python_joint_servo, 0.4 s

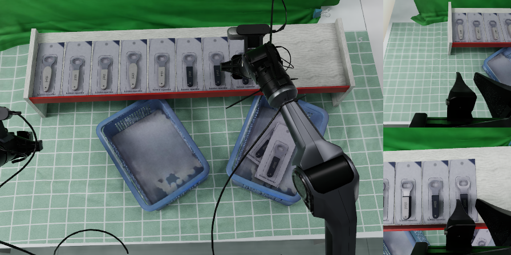R joints 21 127 -117 -10 62 22, 518 -138 142, 41 -1 -91, 1 -100 2, 36. L joints 26 75 -57 -22 46 36, 321 387 198, 55 -1 -83, 0 -100 1, 33. Camera 28 11 1024, 35 -1 -94, -2 -100 0
right.servo_j([0.366, 2.215, -2.038, -0.179, 1.084, 0.386])
right.gripper.move(0.036)
left.servo_j([0.454, 1.305, -0.991, -0.382, 0.807, 0.628])
left.gripper.move(0.033)

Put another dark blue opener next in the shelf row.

right.servo_j([0.376, 2.000, -1.756, -0.195, 1.001, 0.491])
right.gripper.move(0.040)
left.gripper.move(0.034)
